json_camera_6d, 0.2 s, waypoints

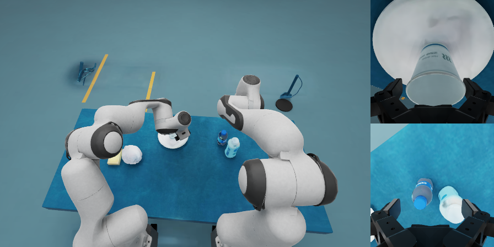R 271 -13 1080, 1 50 86, 80 51 -31, 85. L -80 38 1256, -23 19 95, -84 45 -30, 85. Camera 1134, -1 -57 -82
{"right": {"position": [0.271, -0.013, 1.080], "rotation": [0.600, -0.695, 0.396, 0.800, 0.514, -0.310], "gripper": 0.085}, "left": {"position": [-0.080, 0.038, 1.256], "rotation": [0.482, 0.874, -0.057, -0.845, 0.447, -0.295], "gripper": 0.085}}

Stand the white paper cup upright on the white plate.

{"right": {"position": [0.271, -0.013, 1.080], "rotation": [0.600, -0.695, 0.396, 0.800, 0.514, -0.310], "gripper": 0.085}, "left": {"position": [-0.071, 0.028, 1.210], "rotation": [0.482, 0.874, -0.059, -0.844, 0.445, -0.299], "gripper": 0.085}}
